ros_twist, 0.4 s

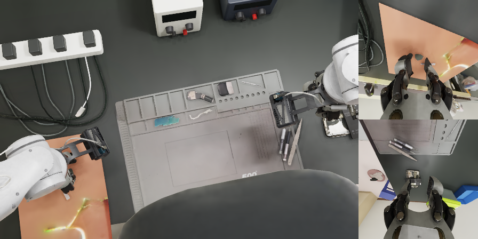R 342 -301 135, -1 0 -100, 100 6 -1, 44. L 286 275 30, 2 1 -100, -94 -34 -2, 28. Camera 190 26 1078, 17 -3 -99, -16 -99 0

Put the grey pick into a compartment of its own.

right_twist: {linear: {x: 0.000, y: 0.000, z: 0.000}, angular: {x: 0.00, y: 0.00, z: 0.00}}
right_gripper: {position: 0.045}
left_twist: {linear: {x: -0.001, y: 0.001, z: -0.028}, angular: {x: 0.00, y: 0.00, z: 0.00}}
left_gripper: {position: 0.029}
